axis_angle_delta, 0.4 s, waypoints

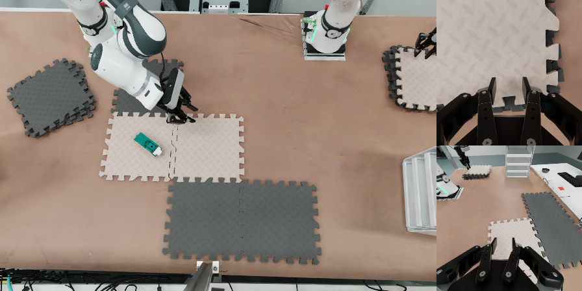R 478 -59 213, 10 64 -76, 99 -16 0, 42. L 119 902 89, 10 -3 -99, -27 -96 0, 42. Camera 872 45 1041, -32 -2 -95, -2 100 -1

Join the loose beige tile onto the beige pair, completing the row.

right rotation: -0.63 -0.59 0.51 0.2; gripper: 4.2
left position: -3.7 2.9 0.6; rotation: -0.01 -0.19 0.98 4.5; gripper: 4.2
